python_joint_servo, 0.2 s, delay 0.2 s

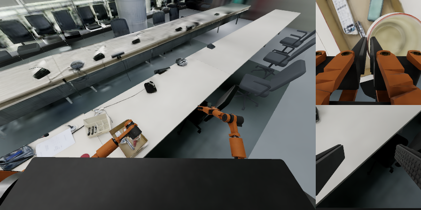R joints 112 -78 -85 -77 17 52 -8, 625 -395 297, 76 1 -65, -2 -100 -3, 73. L joints -92 -96 137 -92 17 99 -65, 394 232 184, 15 19 -97, 36 -93 -13, 5. Torso joints 240. Base. Camera 58 0 1043, 61 0 -79, 1 -100 0
right.servo_j([1.958, -1.355, -1.489, -1.347, 0.303, 0.905, -0.132])
right.gripper.move(0.073)
left.servo_j([-1.598, -1.681, 2.393, -1.602, 0.304, 1.735, -1.135])
left.gripper.move(0.005)
torso.move(0.240)
base.move(0.000, 0.000, 0.000)

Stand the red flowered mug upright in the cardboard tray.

left.servo_j([-1.601, -1.673, 2.399, -1.591, 0.295, 1.715, -1.139])
left.gripper.move(0.000)
